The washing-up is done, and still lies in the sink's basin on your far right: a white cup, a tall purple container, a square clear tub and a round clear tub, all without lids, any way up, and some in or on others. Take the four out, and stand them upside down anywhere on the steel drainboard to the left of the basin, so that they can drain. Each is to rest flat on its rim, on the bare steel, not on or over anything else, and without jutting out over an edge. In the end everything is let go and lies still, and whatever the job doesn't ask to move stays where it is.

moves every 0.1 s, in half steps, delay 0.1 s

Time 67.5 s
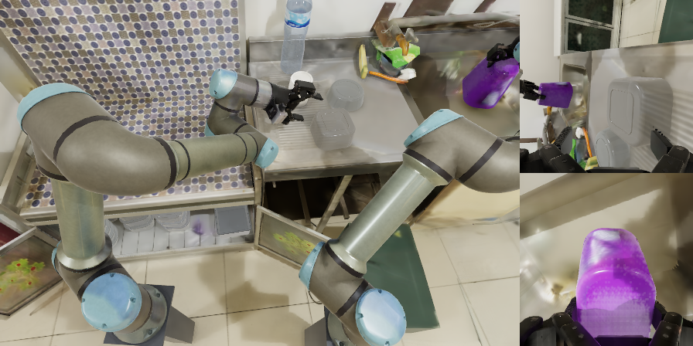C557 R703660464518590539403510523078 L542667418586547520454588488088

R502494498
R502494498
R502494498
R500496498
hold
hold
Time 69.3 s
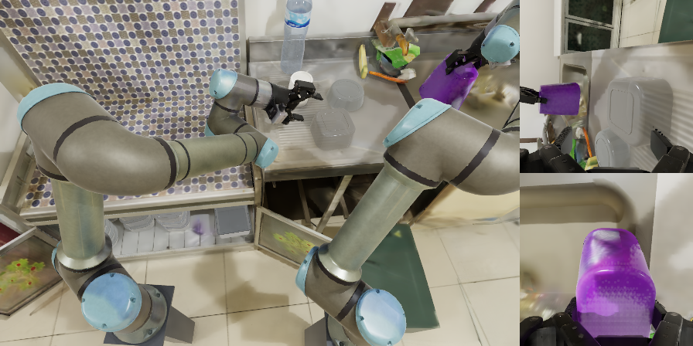C557 R654660451501595531401506486078 L542667418586547520454588488088

R322526412491464505490
R341528413491468505490
R368526421493472505490
R398524437495480503490
R437516459497488504490
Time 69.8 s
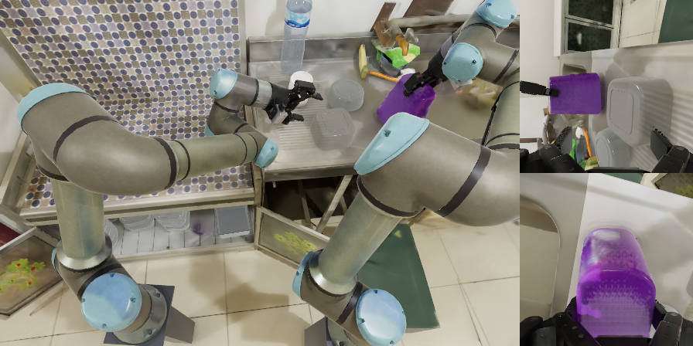C557 R620666432491597524407501463078 L542667418586547520454588488088

R470508484498494502490
R490502497
R496502499
hold
hold
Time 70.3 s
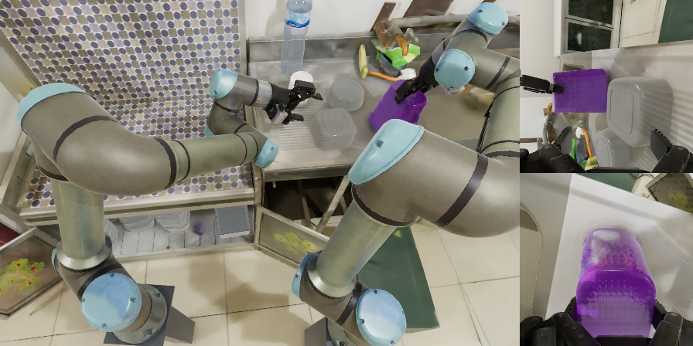C557 R617667430490597523408500461078 L542667418586547520454588488088

R498504500
R498506500
R498506500
R500506502
R500506502
R500508500
R500508500
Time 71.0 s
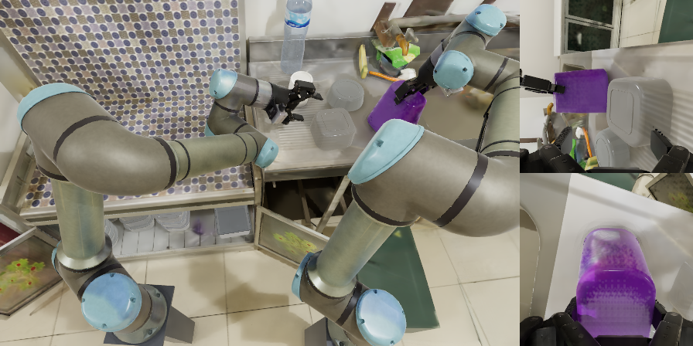C557 R616668430490597523408500461078 L542667418586547520454588488088

R500506500
R500506500
R500506500
R500506500
R500500500
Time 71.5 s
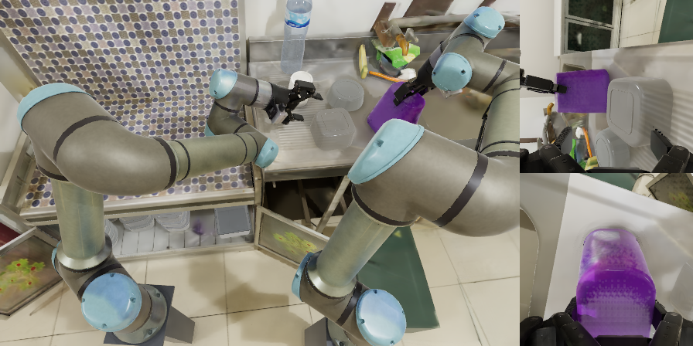C557 R616669430490597523408500461078 L542667418586547520454588488088

hold
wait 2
R500500500500500500514
R500500500500500500510
R500500500500500500510
R500500500500500500507
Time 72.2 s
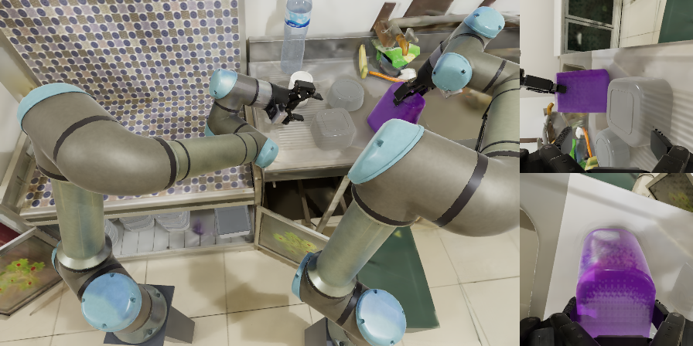C557 R616669430490597523408500461087 L542667418586547520454588488088

R503466492
R506432485
R511400477
R512396475
R508430483
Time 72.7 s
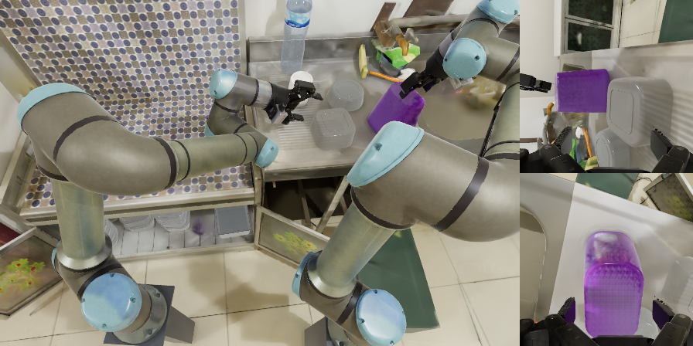C557 R617655427490597522408499461087 L542667418586547520454588488088

R505470493
hold
hold
hold
hold
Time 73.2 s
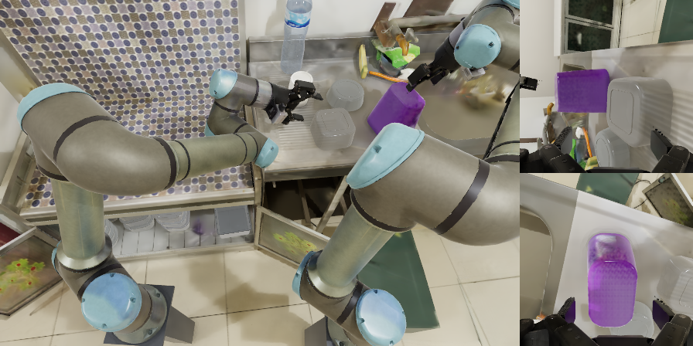C557 R618651426490597522408500461087 L542667418586547520454588488088

hold
hold
hold
hold
hold
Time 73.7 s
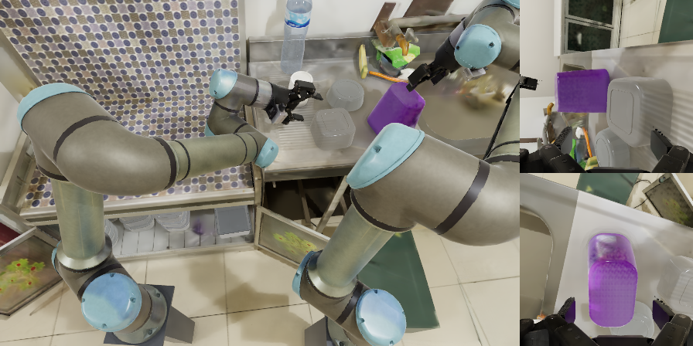C557 R618651426490597523408500461087 L542667418586547520454588488088

hold
hold
hold
hold
hold
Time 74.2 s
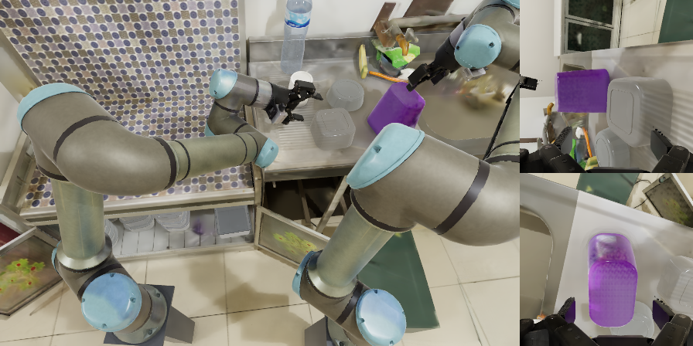C557 R618651426490597523408500461087 L542667418586547520454588488088

done
